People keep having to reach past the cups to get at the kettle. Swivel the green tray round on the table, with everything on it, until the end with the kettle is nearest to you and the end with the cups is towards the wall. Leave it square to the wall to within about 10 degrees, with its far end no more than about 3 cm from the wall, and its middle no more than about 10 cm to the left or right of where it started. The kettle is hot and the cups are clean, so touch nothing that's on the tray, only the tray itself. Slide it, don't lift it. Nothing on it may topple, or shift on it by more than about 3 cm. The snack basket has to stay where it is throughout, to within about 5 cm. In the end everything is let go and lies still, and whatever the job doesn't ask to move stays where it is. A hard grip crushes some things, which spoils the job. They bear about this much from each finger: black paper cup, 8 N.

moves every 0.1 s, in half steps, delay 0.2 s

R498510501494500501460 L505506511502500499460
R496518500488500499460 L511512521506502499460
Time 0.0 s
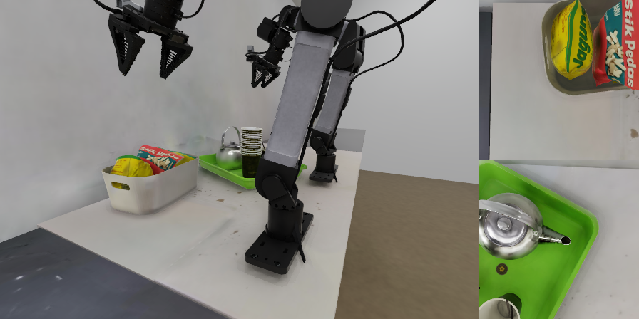C514 R520489493458587525545496589094 L454489373459589520548502588094

R496536506480502497467 L527526540507506496467
R496548513475504495485 L543530554512510496485
R498554514472504494492 L550522558513510500493
R497554513472504494500 L551520557515510499500
R499554512472504494500 L550522558517512498500
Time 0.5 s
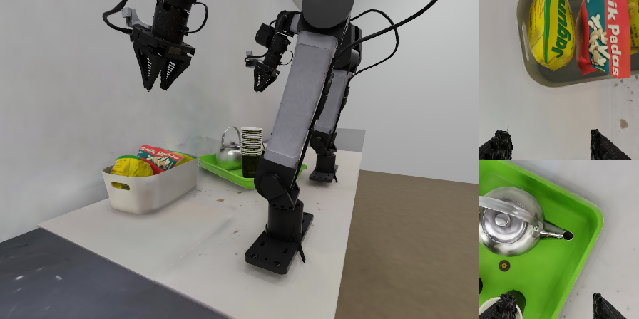C514 R520494495461590519548502588041 L458496379466591523553499585041

R498554514472506494500 L551530561516514496500
R500542509478504496500 L538518548514508497500
R498544510478504496500 L539518550516508496500
R499548512475506495500 L540522552517508494500
R500560518470508493500 L552536559518512491500
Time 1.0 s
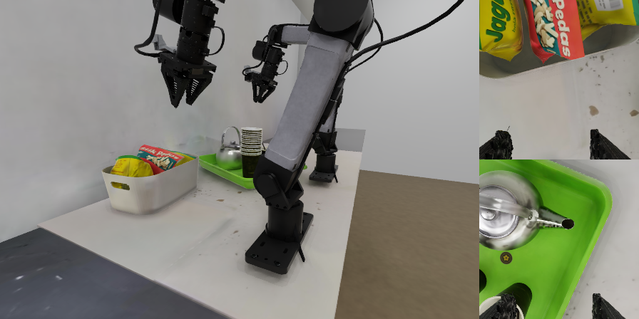C514 R520504500467594507553512584041 L468503388472592529561494579041

R501548511475504495500 L538520544515508495500
R502544508475504495500 L539516545516508496500
R503540505475504495500 L544516552515506499500
R504548507472506494500 L556524557514510497500
R506548508472506494500 L560522557514510497500
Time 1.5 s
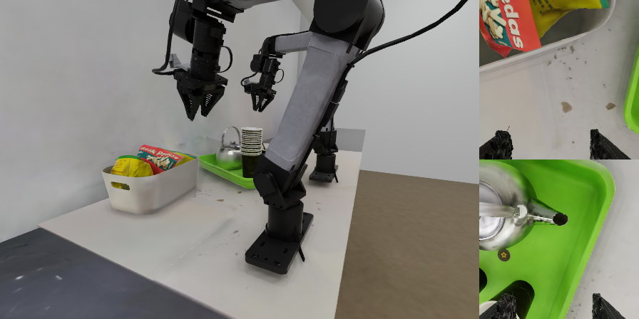C514 R521513504472596497559520579041 L475511397480592534567487574041

R506542504473506496500 L556516557516508501500
R508538503473506496500 L559514558517508503500
R505530497479504497500 L542506544517504503500
R503534501476504497500 L534508545513504500500
R502538504476506497500 L533514551514508497500
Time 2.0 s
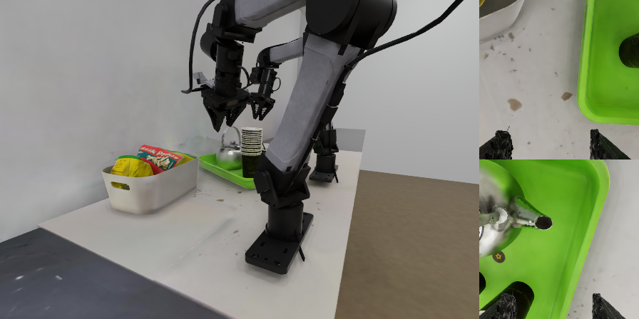C514 R521522509476596486564526572041 L490519408489591541575481563041

R503546510473508496500 L544524561512516494500
R501534506479506497500 L536526553510514493500
R497536508479506499500 L519538555505514488500
R495540512479506499500 L508548561505516484500
R495552516477508498500 L507562566503522479500
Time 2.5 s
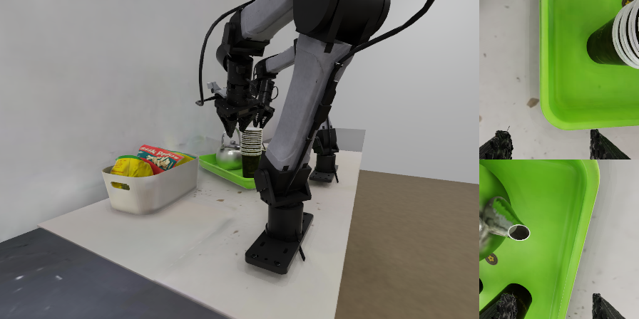C514 R522531512480595476568531566041 L497524416495589545580477556041

R495538512481506498500 L508546552504520482500
R493534508484506499500 L492544542507514483500
R492530506487506500500 L481542534508510485500
R492534506484508499500 L475550531505508484500
R496534505484508499500 L481550525503508485500
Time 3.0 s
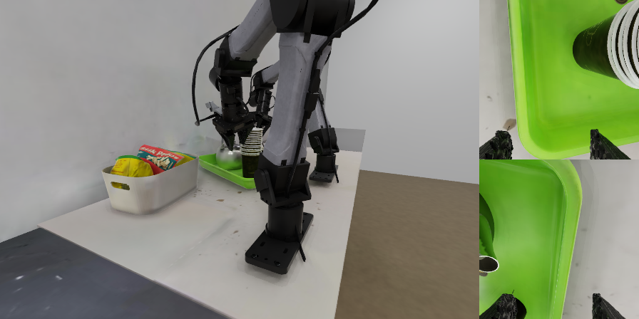C514 R522541515482593469571534562041 L496535425508590542581469551041

R496522500487508500500 L490532521505508488500
R497514495487506500500 L496524511503506492500
R499510489486504498500 L499522503500504491500
R501514484485504497500 L499526498498502492500
R501512484486504498500 L500526496496502493500
